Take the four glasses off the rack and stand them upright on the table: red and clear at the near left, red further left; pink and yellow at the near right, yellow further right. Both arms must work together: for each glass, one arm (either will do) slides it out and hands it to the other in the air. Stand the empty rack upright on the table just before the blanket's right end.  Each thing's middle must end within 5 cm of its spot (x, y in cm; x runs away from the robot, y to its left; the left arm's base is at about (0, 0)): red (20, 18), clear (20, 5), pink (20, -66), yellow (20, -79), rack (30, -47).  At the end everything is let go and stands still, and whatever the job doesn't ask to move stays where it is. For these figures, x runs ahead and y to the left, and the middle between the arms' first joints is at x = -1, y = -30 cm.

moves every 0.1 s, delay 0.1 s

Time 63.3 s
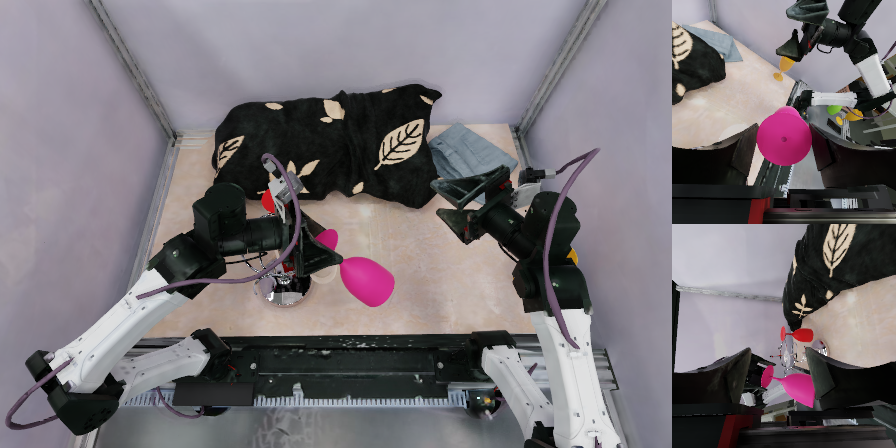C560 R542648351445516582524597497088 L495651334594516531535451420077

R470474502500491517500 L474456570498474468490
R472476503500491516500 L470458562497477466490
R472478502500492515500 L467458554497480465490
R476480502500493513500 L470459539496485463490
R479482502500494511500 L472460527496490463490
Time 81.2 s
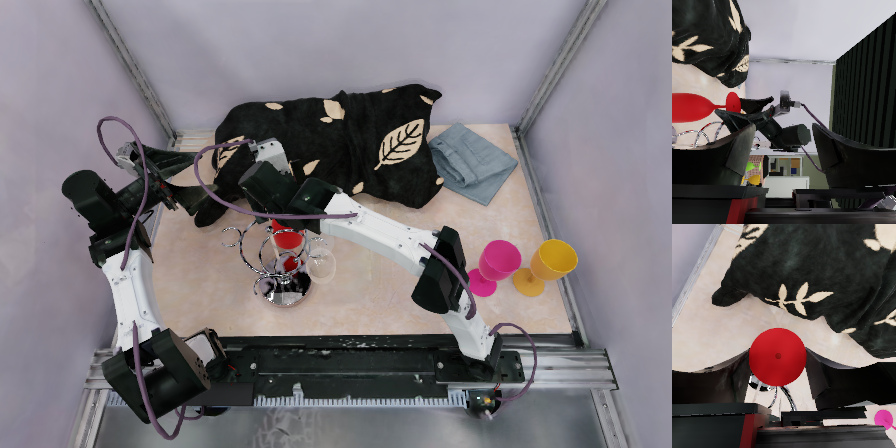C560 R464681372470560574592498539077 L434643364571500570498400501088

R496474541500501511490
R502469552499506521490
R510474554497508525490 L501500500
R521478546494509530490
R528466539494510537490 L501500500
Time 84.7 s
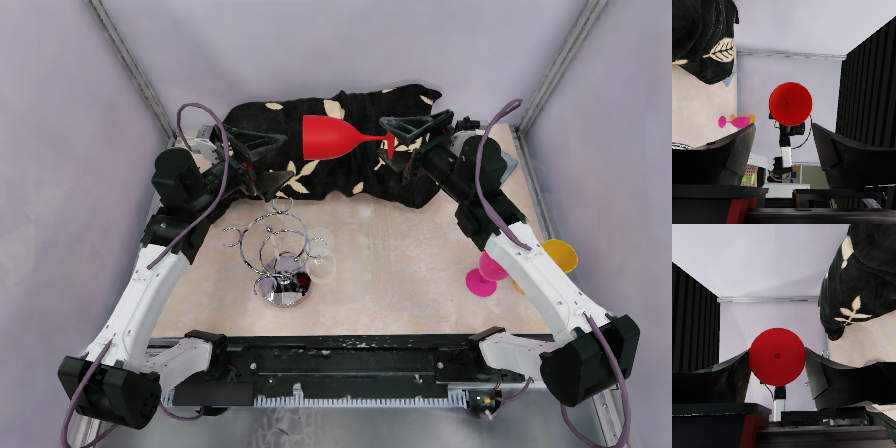C560 R519638379442501581499600499077 L473637368571502570500400503088

L500497500
hold
hold
hold
hold
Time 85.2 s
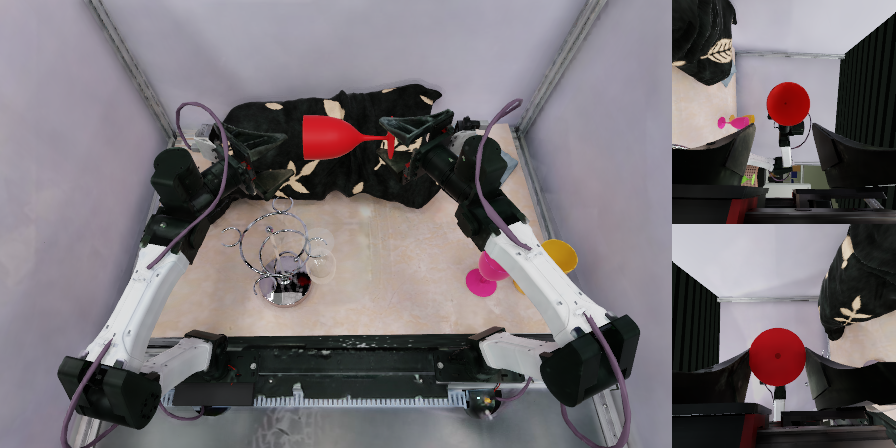C560 R519638379442501581499600499077 L473636368571501570499400502088

hold
L507496508501498500500
L515491516501496500500
L528492523501497500500
L539495526500499500500
L535500523
L528502520500498501500
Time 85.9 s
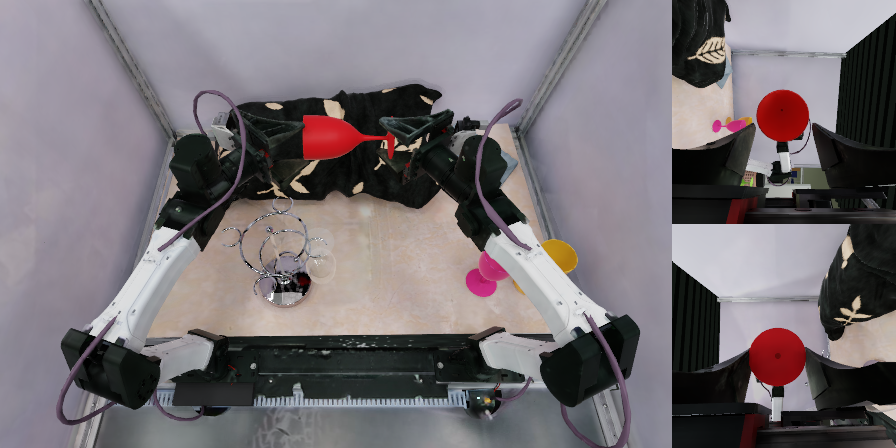C560 R519638379442501581499600498077 L485635374572501569500400502088

L514500512
L506496507502498500500
L502496503
L501497501
hold
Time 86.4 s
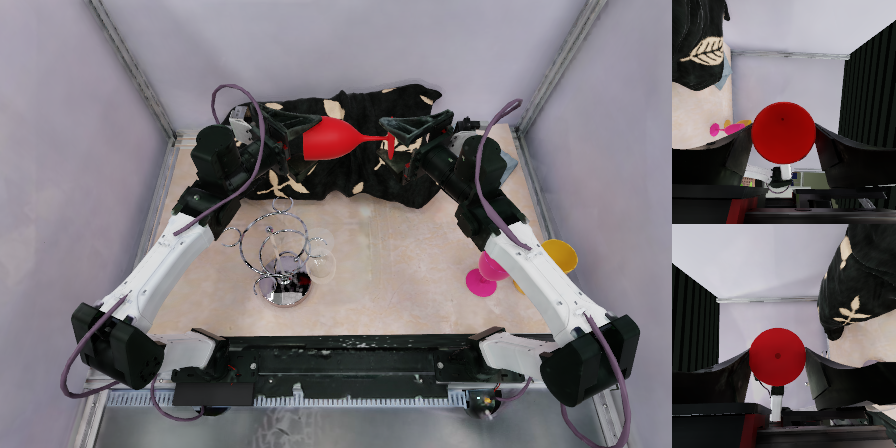C560 R520638379442501581499600498077 L489635377572501570500400502088

hold
hold
hold
L502500500500499500474
L502500499500500500474
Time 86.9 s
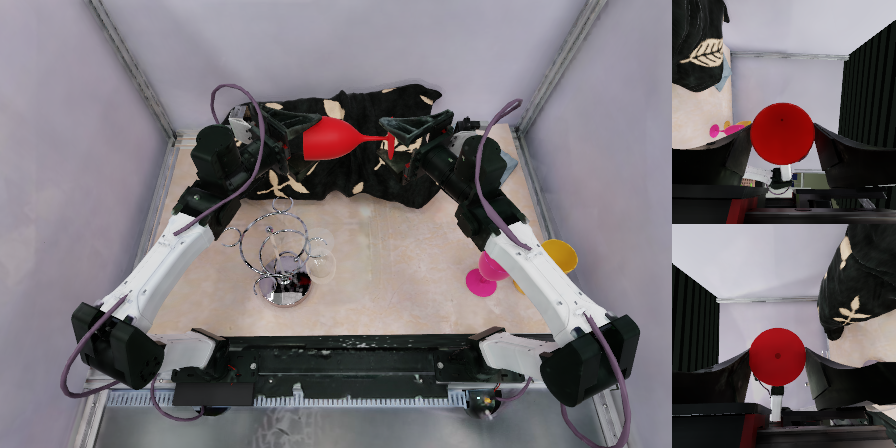C560 R520638379442501581499600498077 L489635377571501570500400502083

L501500500500500500480
L501500499500500500483
L501500499500500500483
L501500499500500500483
R500500500500500500514
R500500499500500500512
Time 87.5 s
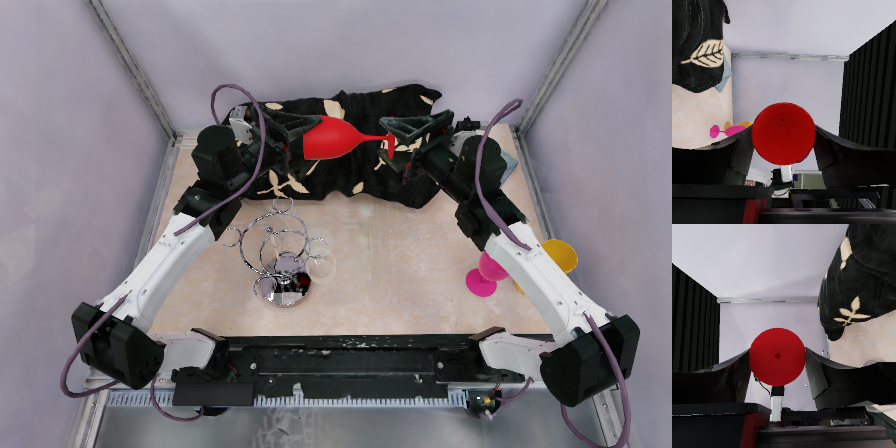C560 R520638379442501582499600498077 L489635378571501571500400502080

R500501499500499500511
hold
L498500501
L498500501
L498500501
R506503496500498498500 L492503500500500502490
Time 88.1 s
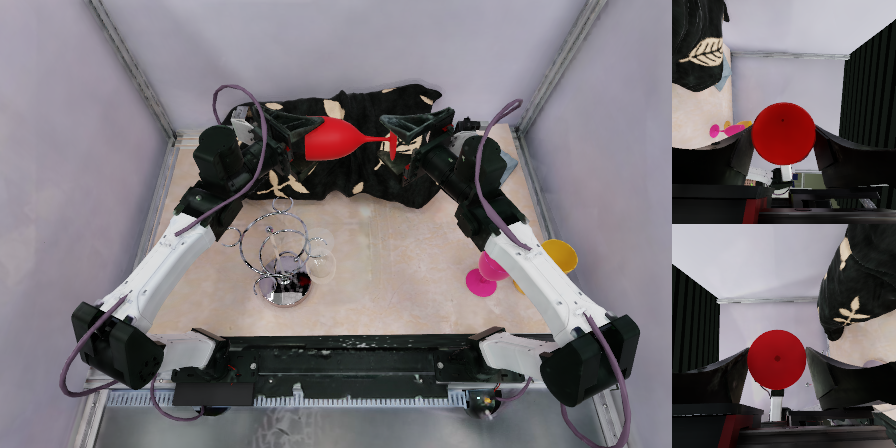C560 R520638379442501582499600498088 L490635377571501570500400502080

R513505493500497496500 L487507499501500504490
R517508491502496490500 L469519502502495510490
R517510490505496485500 L452531504502490516490
R497514485508491478500 L439547502500486523490
R478518482510486472500 L434558500498485527490
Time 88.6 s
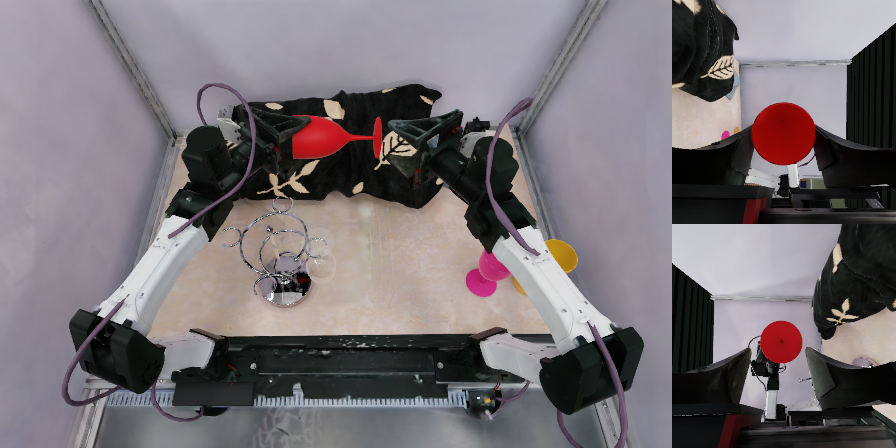C560 R524641377440505580509600500088 L477639380563504577511401497080

R466519478511483469500 L434566497495485530490
R460514477513481468500 L433571495492485532490
R462514476514481467500 L432571490489486533490
R466517478515482467500 L430570486488487534490
R470520478515482466500 L429567480486488533490
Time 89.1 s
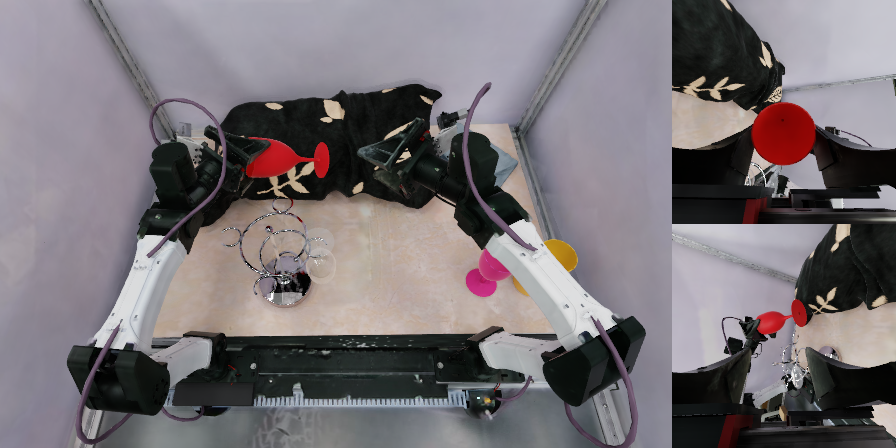C560 R510647367427520565541589518088 L451657381540524588545411504080

R473521478515483466500 L429566474484489533490
R477522479515483466500 L430564468482490532490
R480521479516483467500 L431562463481491532490
R483522479516483467500 L431558457479492531490
R485522479516482467500 L432555453478493529490
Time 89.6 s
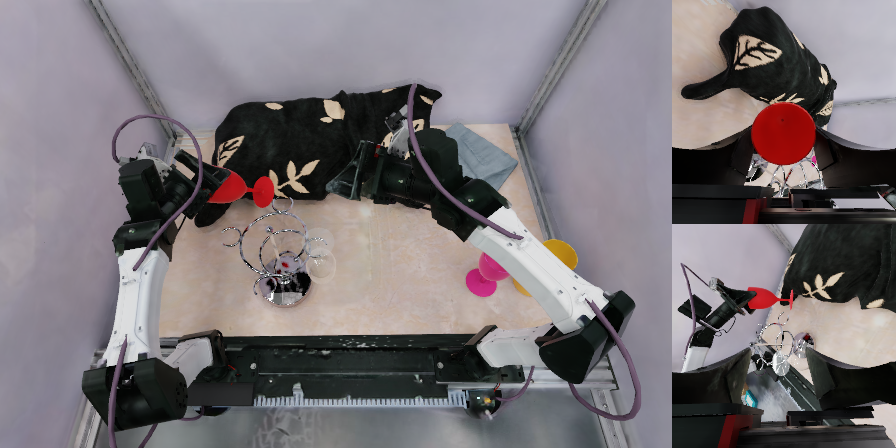C560 R498654358423539551562565544088 L423673375510545589573436524080

R487522479516482468500 L434551449477494528490
R489522480516482468500 L435549446476494527490
R491522480516482469500 L438545443476495527490
R491520481517481469500 L439542442477495526490
R491518483516482472500 L441539441478493524490
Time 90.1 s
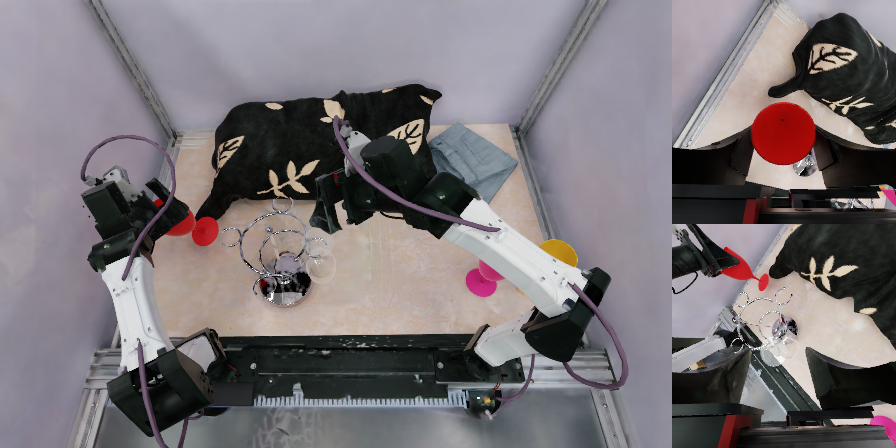C560 R490661348428558539564533569088 L395685360480560578585472544080

R491517485516482473500 L443536443480492522490
R492515488514485477500 L458539452483494516490
R493512490512487481500 L472543463487496510490
R496508493509491486500 L488543477491499505490
R497503497507494490500 L497539487494500502490
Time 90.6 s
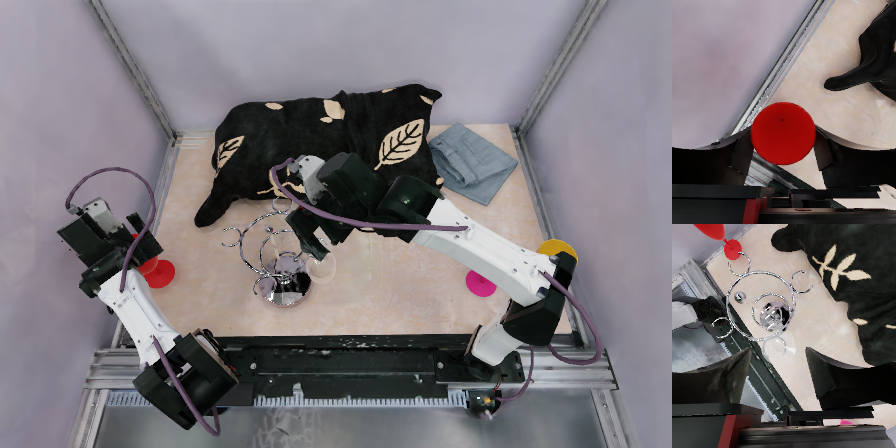C560 R485667341437570533553508584088 L378699344461567563583497555080

R499499500505497494500 L500527494
R500497502504499496500 L500518496
R500497502503500497500 L500511497
R500497502502500498500 L501509497
R499497502 L503508497
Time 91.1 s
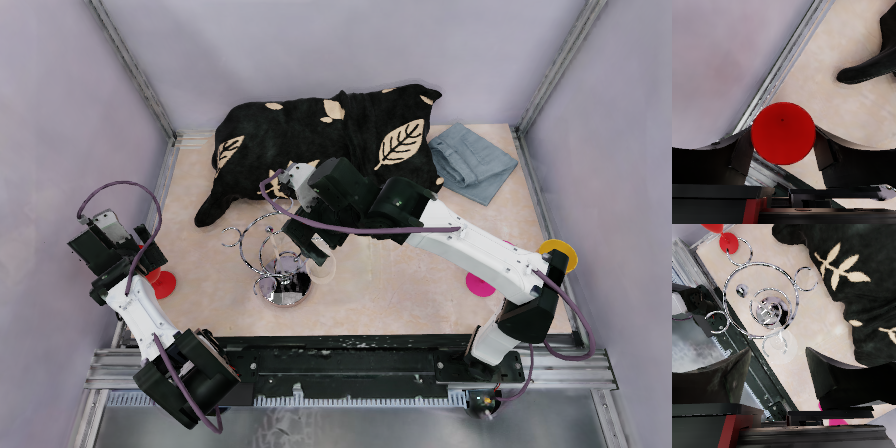C560 R485667341439572533551504586088 L377704343460567562584500554080

R499497502 L503509496
R499497502 L504509496
L504510495499500497490
L504508496499500497490
L503506497
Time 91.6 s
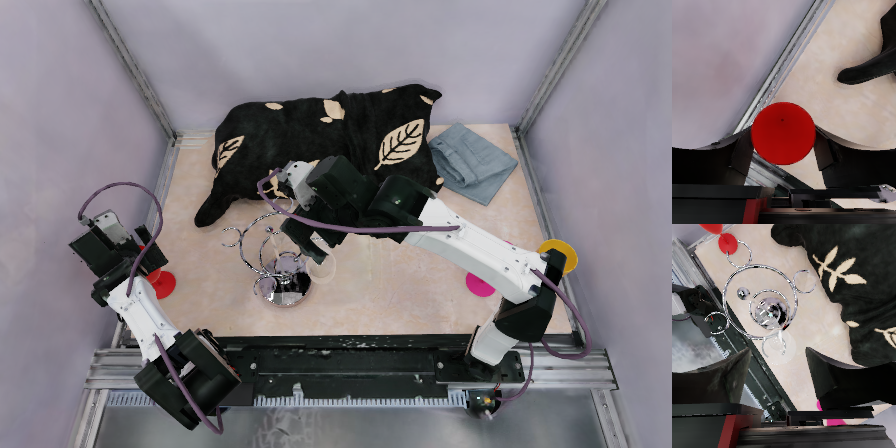C560 R485666341440572534551502586088 L377704343459567562584500555080

L503506497
L503506497
L503506498
L503506498
L503505498
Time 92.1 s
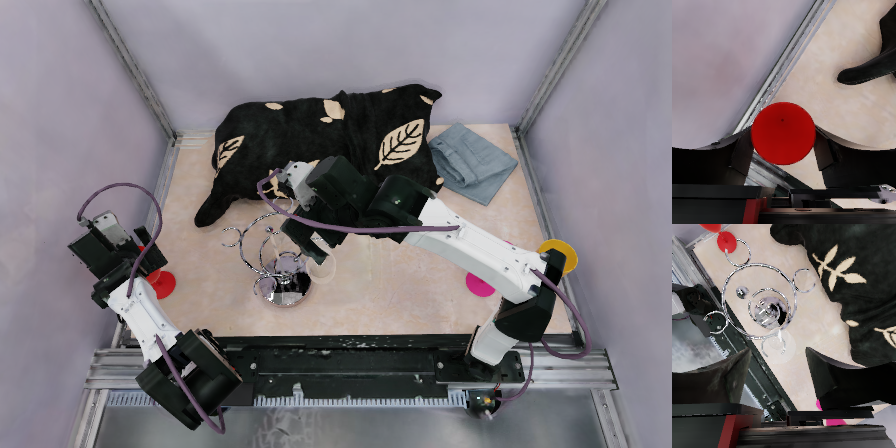C560 R485667341440572534551502586088 L377705343459566563584500555080

L503505498
L503505498
L503505498
L503505498
L503505498
L503504498
L503504498
L503503498
L503503498
L503503498
L503503498
L503503499
L503503499
L503503499
L503503498
L502503498
L502503499
L502503499
L502502499
hold
L501502499
L501502499
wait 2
R493504500501500501500 L501501500499500500514
R488508500502500503500 L501501500499500500509
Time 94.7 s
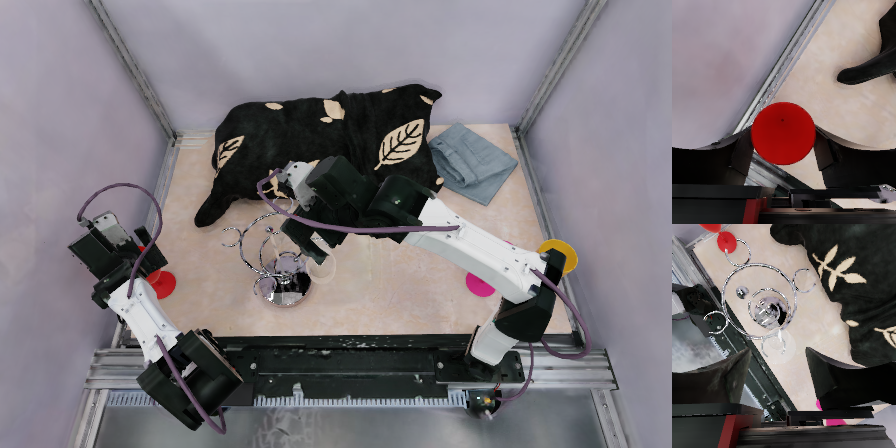C560 R485667341440572534551502586088 L377705343459566563584500555080

R489519499501500502500 L500501500499500500509
R495532499 L491487507504499505500
R502533500499501498500 L489470508506500508500
R505523499 L494465504505500506500
R504505500501502502500 L494447503506500507500
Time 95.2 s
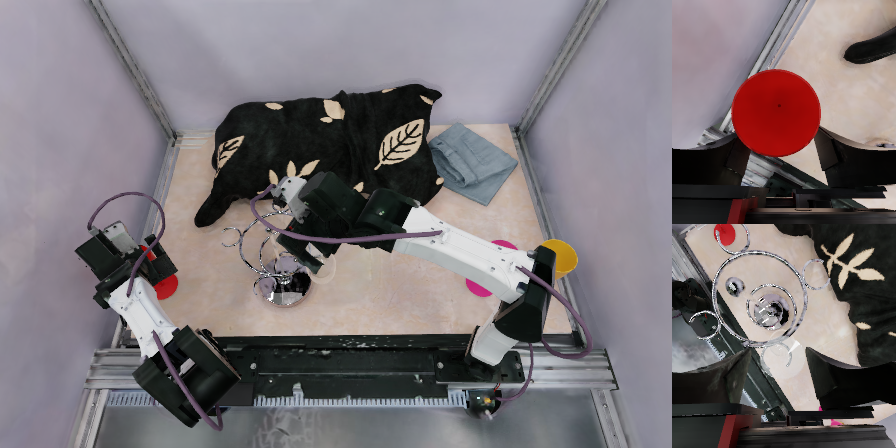C560 R482678341441574532550502587088 L382711338466576556584496555088

R504498501502502503500 L493433502507500508500
R505495501502502503500 L493437504508500508500
R505495500502502503500 L493447504507500507500
R505495500502502503500 L496468504505500504500
R505495500501502502500 L497479504504500503500
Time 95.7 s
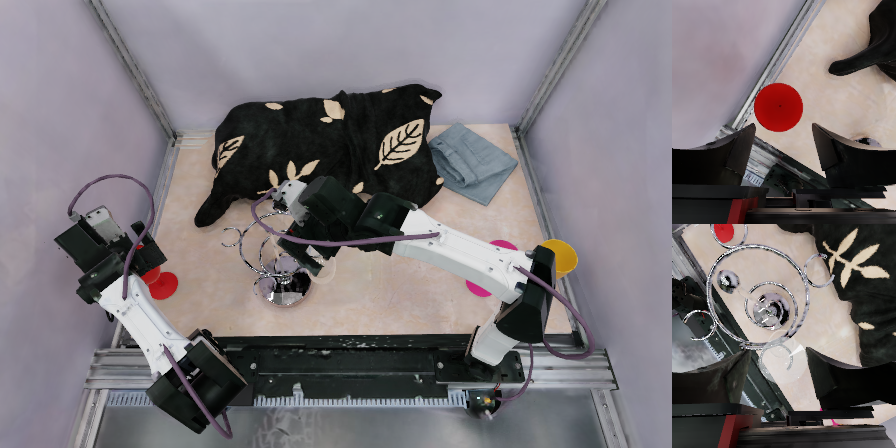C560 R482679341441574533550502587088 L382694338464572560584497555088

R505495500 L496483506505500503500
R505495500 L495482508506501504500
R504497500501501501460 L494480510507501504500
R503501500500501500460 L494479511507501505500
R502503500500500499472 L495479512507500504500
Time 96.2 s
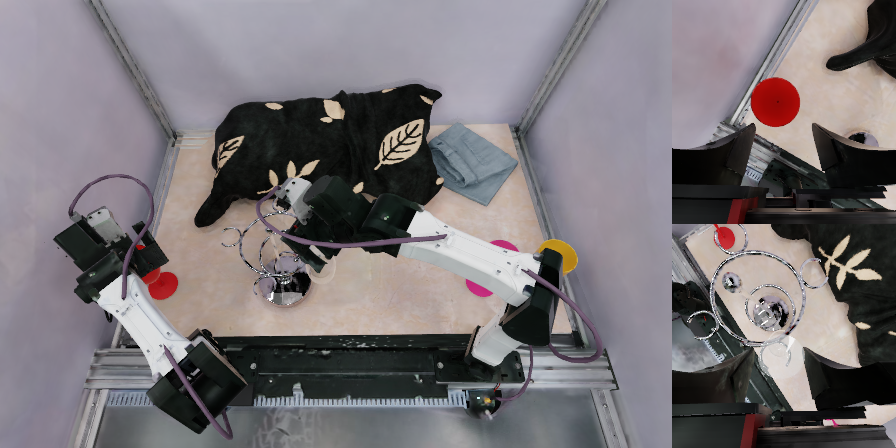C560 R483676341439571535551501586066 L384695337467574559584495554088

R500504499499499499483 L495479512508500503500
R500504499499499499483 L501477515510500500500
R500504499499499499483 L508475519512500497500
R502502497499499498490 L520469526516502492500
R504499495498499497490 L531463533519504488500
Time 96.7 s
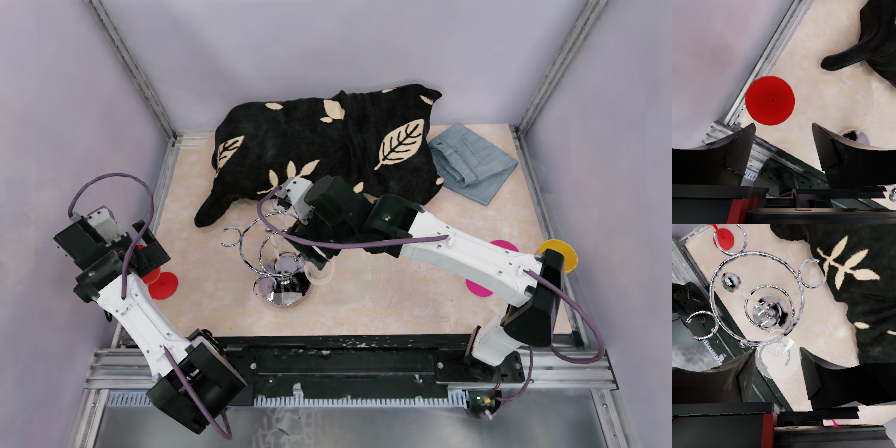C560 R483676341439571535551501586066 L388694339471574561583488554088

R510495491499499498490 L539457537521506485500
R517490488 L544455538522507483500
R528483488499501502490 L546455536522507481500
R537477490499502507490 L547456534521507479500
R543468504501509515490 L546455532520508478500
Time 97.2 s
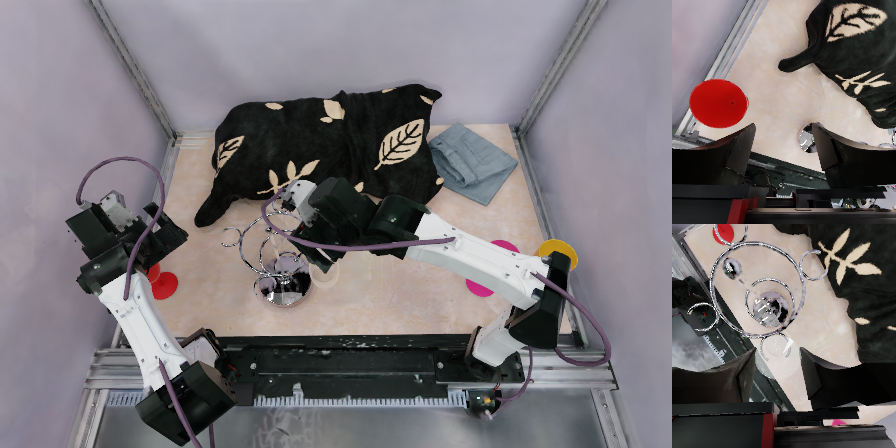C560 R488675337440572535551501586066 L405685348494567574581460542088

R544461519502515522490 L546453531520508477500
R539460531503521528490 L546452530520509477500
R531460536503522532490 L545450530520510477500
R520461532503521534490 L544447529520511478500
R514458529504520536490 L543445528520511478500
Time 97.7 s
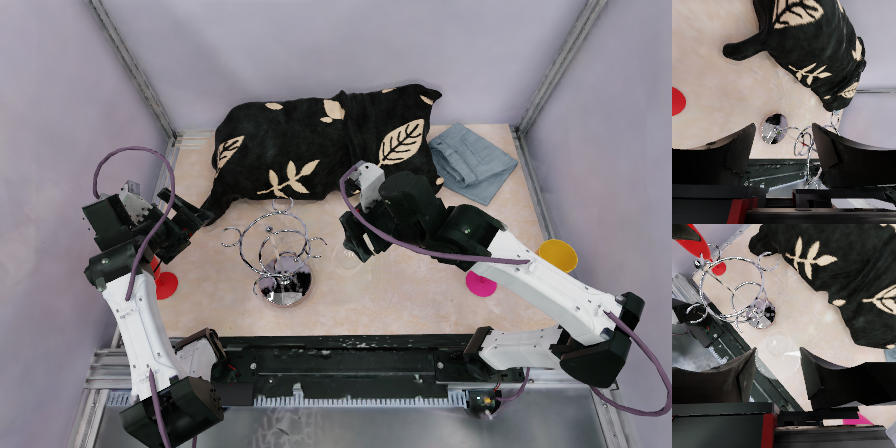C560 R508666345435555552569514571066 L423677354522556580567432530088

R508455526504519538490 L543445526519512478500
R507452523505518540490 L543444524518513478500
R505449522505517542490 L543445521517514478500
R505447521505516543490 L543445519516515478500
R504445519505515543490 L543446515514516478500
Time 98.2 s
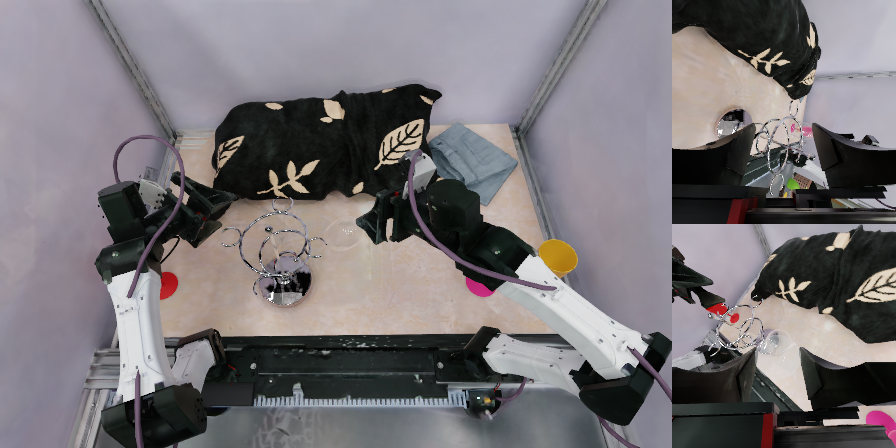C560 R514660351433529569574541554066 L440666359547540579547413515088

R504443517505514544490 L543447512513517478500
R506441514505513545490 L543447509511518478500
R508440513505512546490 L543447506511519478500
R510441511506510546490 L543447503510520479500
R511441508506509546490 L543447501509520480500
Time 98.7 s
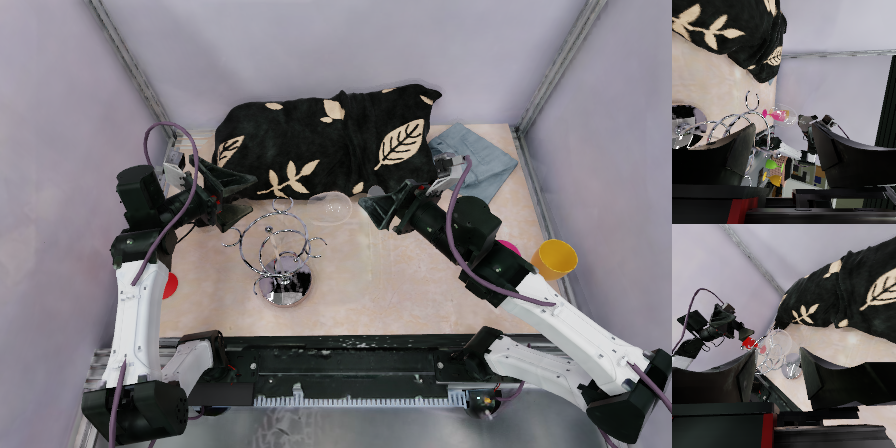C560 R514650354438500578557569545066 L456655360571523567523403508088

R510446505506507544490 L541449500508520481500
R510448503505506541490 L539449499507519483500
R508454500505504536490 L534450498508517486500
R506459498505502532490 L530450498509514488500
R504468497505501525490 L522454497510511491500
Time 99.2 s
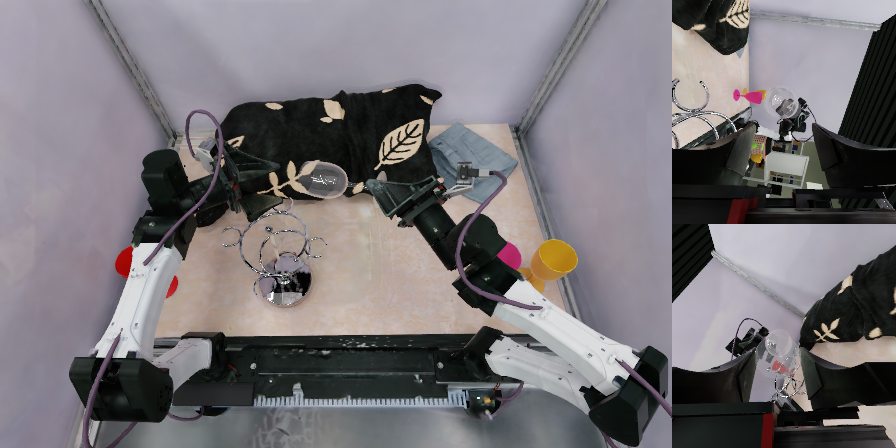C560 R516642356448477583531585543066 L471646360587510548506401511088

R503475498504501519490 L516460498511508493500
R502479499504501513490 L509467499511505495500
R502481500503500509490 L505472499511503497500
R501483500503500507490 L503475499511501498500
R501485500503500506490 L502476499512501498500
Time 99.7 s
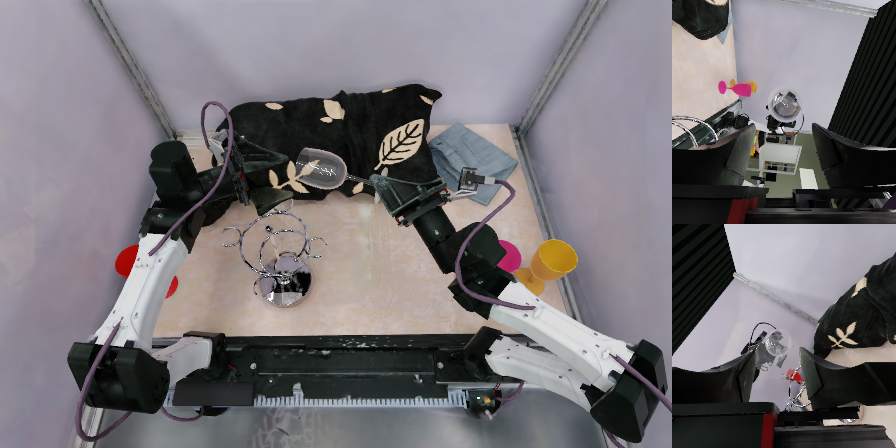C560 R517640355452470583521588543066 L474642359590506543501401512088

R500486500503500505490 L502477499512501498500
R501487500503500504490 L502477499512501499500
R501489500502500503490 L502479499511501499500
R501491499 L501483499509501499500
R501493499 L500492500506500500500
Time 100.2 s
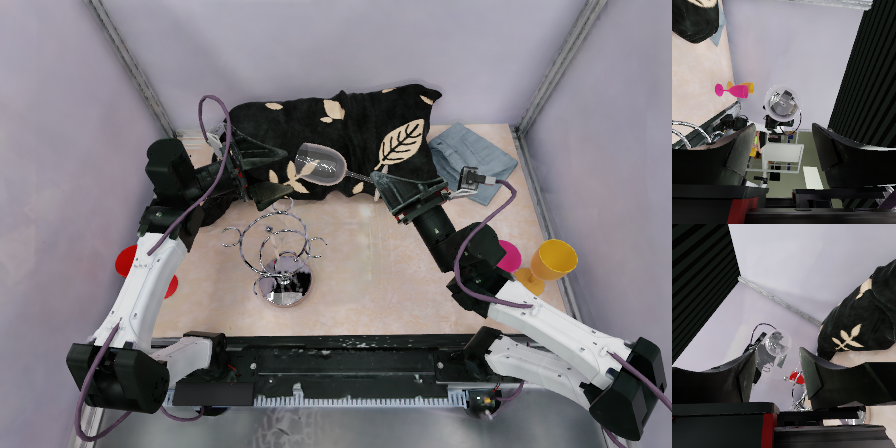C560 R517638355453467582518588545066 L475637359590501543500400504088

R501494499
R500495500
R500495500
R500496500 L500502501
R500498500 L500502501
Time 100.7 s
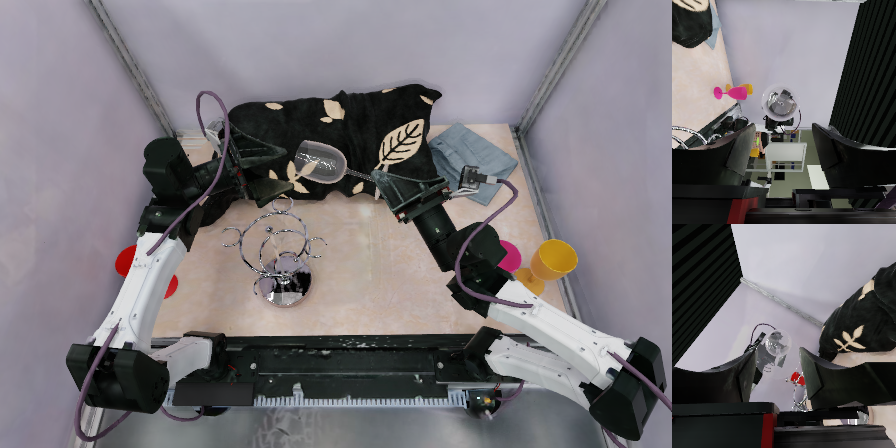C560 R517636355454466582517587546066 L475636359591500542499400501088

hold
L500502501
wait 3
L508500507500498500500
L516499514500496500500
L529499517500497500500
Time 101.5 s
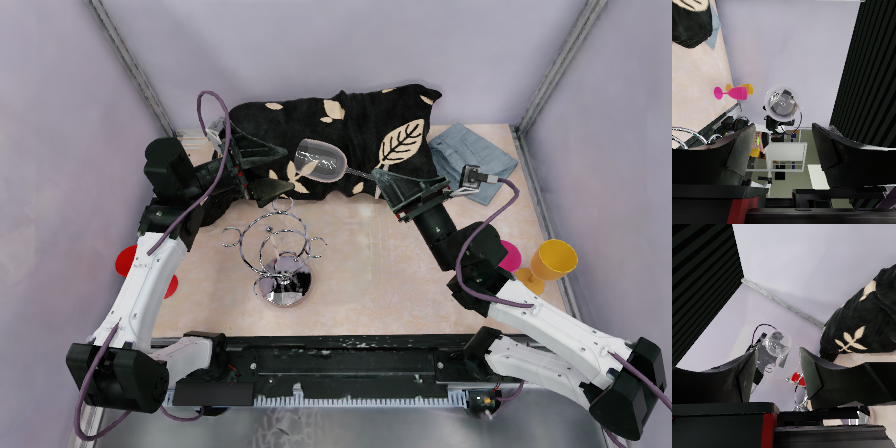C560 R517636355454466582517587546066 L477636359591500542500400502088

L536498518500498500500
L532497515
L526496513502498499500
L513495510502497499500
L506492508503497499500
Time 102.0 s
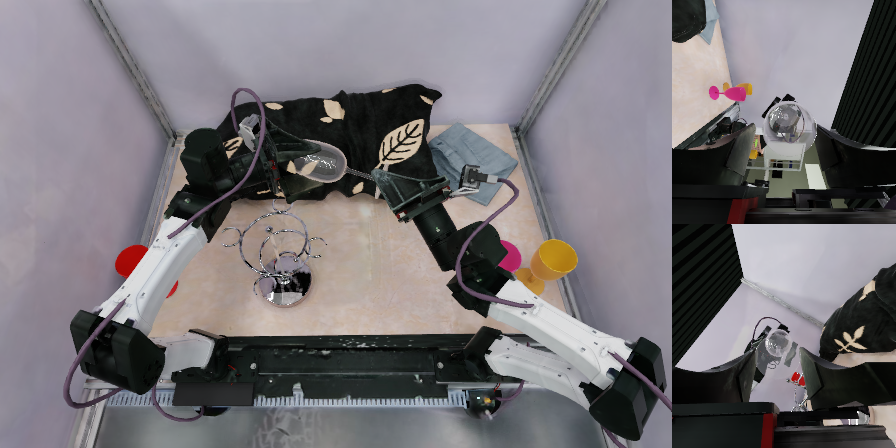C560 R517636355454466582517587546066 L490638363592503540501400505088

L501491505504497499500
L499491503504498499500
L499493501503499499500
L499493501503499499500
L499493501503499499500
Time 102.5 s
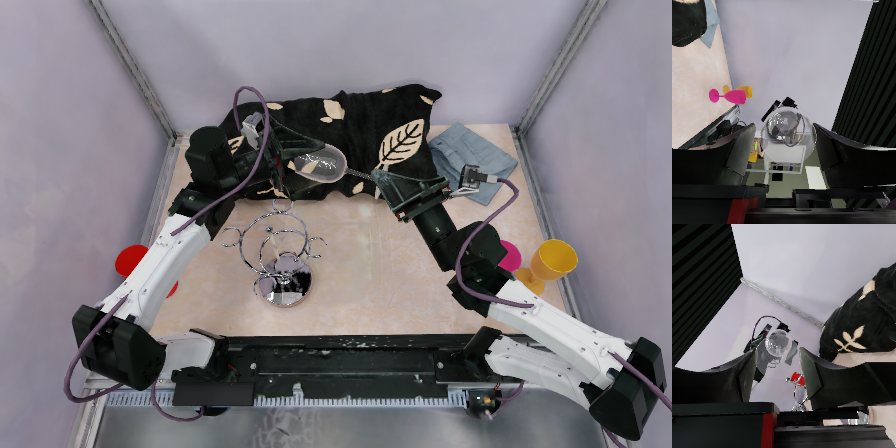C560 R517636355454466582517587546066 L491638364591503541501400505088

L499493501503499499500
L499494500503500499461
L499496500502500499461
L500498500501500499470
L500498500501500499481
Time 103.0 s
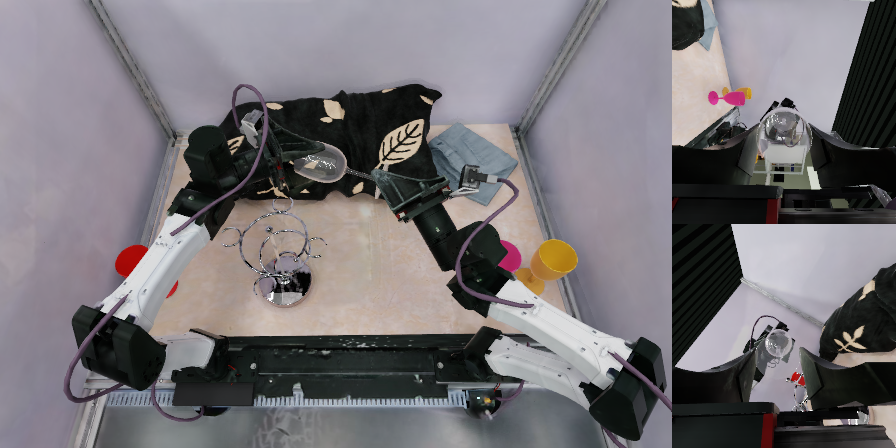C560 R517636355454466582517587546066 L491637364591502542500400503068

L500498500501500499481
L500498500501500499481
R500500500500500500523
R500501500500500500523
R500501500500500500520
R500504500 L499502500
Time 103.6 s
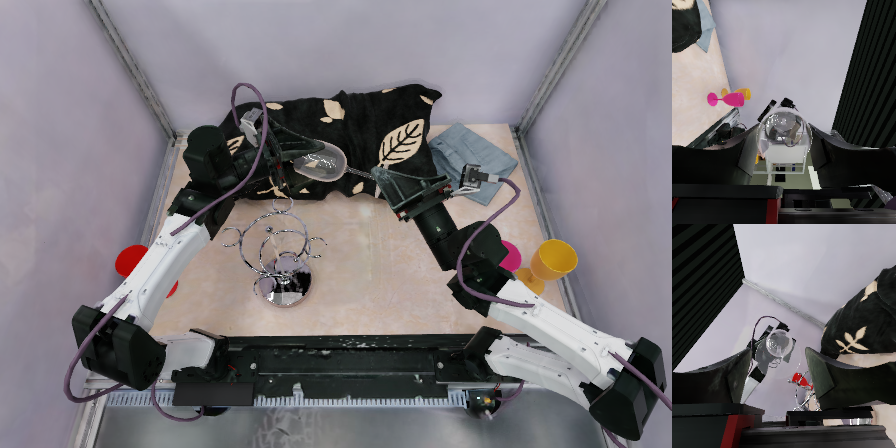C560 R517635355454465581516587546088 L491635364591499542499400500068

R499505500 L499504500
R499505500 L500504500
R499505500 L500504500497500501490
R503509498498499497500 L494507501497500502490
R506513495498498496500 L488509503498499503490
R513514491499499493495 L470510511501493506490
R516517488500500490495 L453511518504486509490
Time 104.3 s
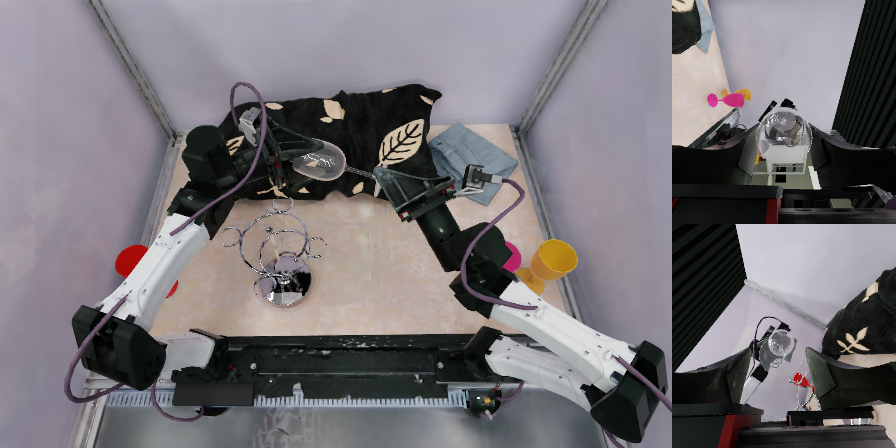C560 R519633353454464581515587547087 L489636365590500543500400500068

R502522491502499483488 L438513521507480514490
R485527493503497476492 L432513517510476517490
R465534497503494470487 L433516510511476521490
R455535498503493466492 L434520507511476524490
R452527495505492466486 L435530505508476526490
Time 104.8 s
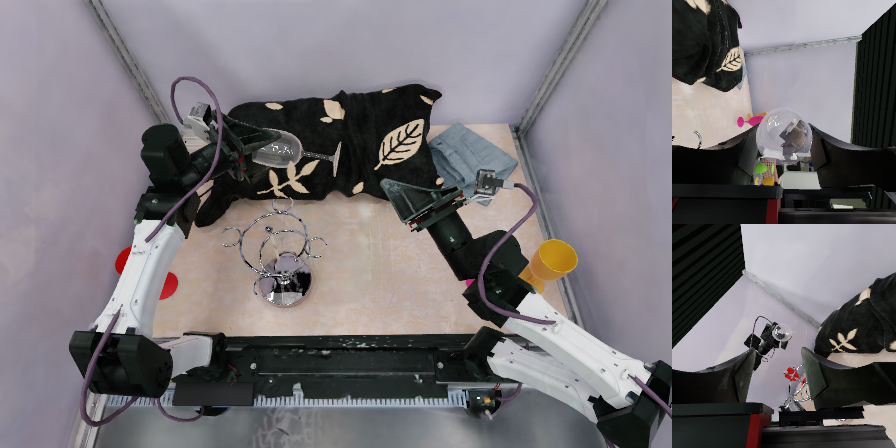C560 R517637349446470578529581551068 L464638375572506569518402489068

R455520493508492468491 L434538504506476528490
R458519492509492469486 L435544499503478530490
R460519491510492469491 L435545495502479532490
R461520491510492469491 L437547489500481533490
R461522491510492469500 L439549484498482534490
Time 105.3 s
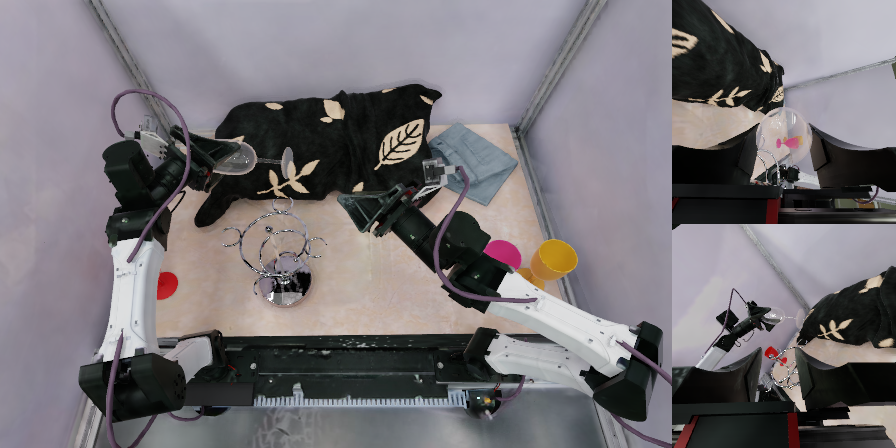C560 R500641347430486570548564561051 L439650377544518588551415492068

R462524491511493469500 L443552478495485535490
R462525491511493469500 L445554474492486536490
R463525491512493470500 L450557469489489537490
R465524492512493470500 L453559464486491537490
R468524493513494471500 L460562458483494536490
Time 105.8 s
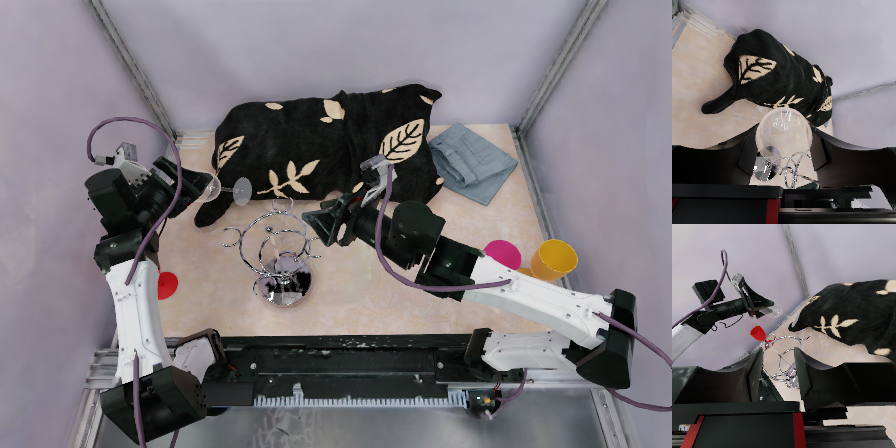C560 R483647343420503561556539573049 L418667370515535592581442509068

R468524493513494472500 L465563454480497535490
R470523493513494474500 L476564450477501533490
R472523494512494475500 L483563448475504531490
R476520495511495479500 L494560450476507528490
R480516496510496482500 L502556452478510525490
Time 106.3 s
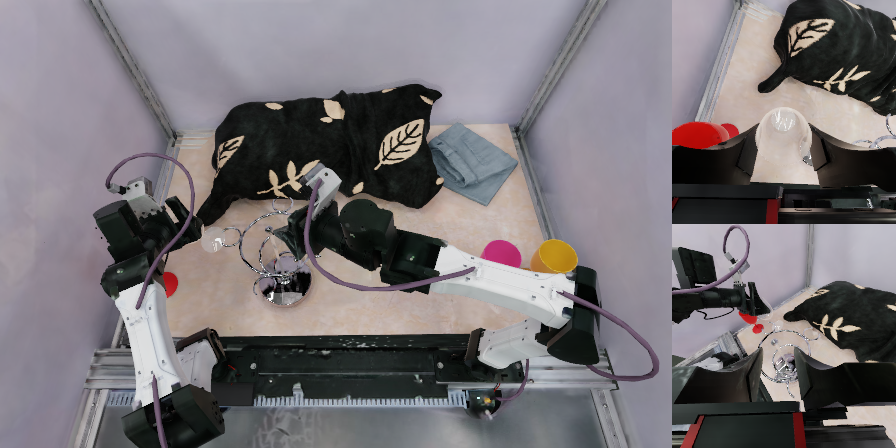C560 R470653340418518554556514582049 L409688354495555583596479519068

R486513497507497486500 L507553462482510519490
R491510499506498489500 L510551471486510513490
R496507501504500493500 L507546480489507508490
R499505502503500495500 L504540486492504504490
R500504502502501496500 L501528492495503503490
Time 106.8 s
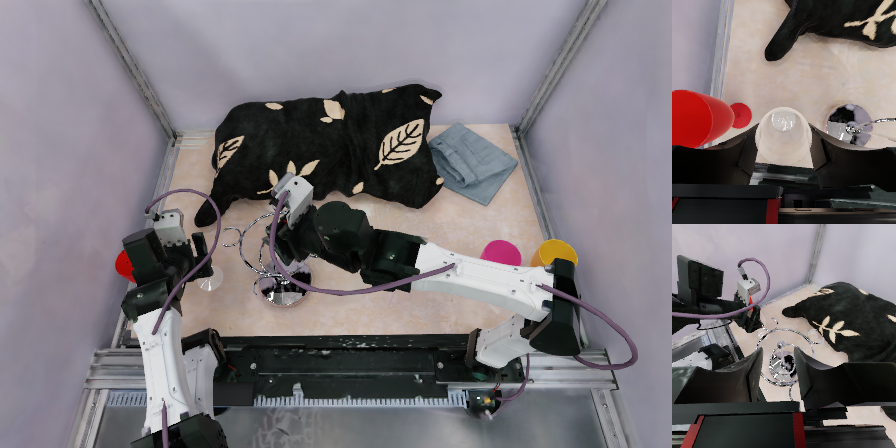C560 R466655339418523552554504584049 L411706343493566574599497512068

R500504502501500497500 L500516497498502503490
R500503502501501497500 L499506501500503503490
R500504501501500497500 L499502502500502502490
R499503501501500497500 L500502500500503502490
R500503501 L501503500
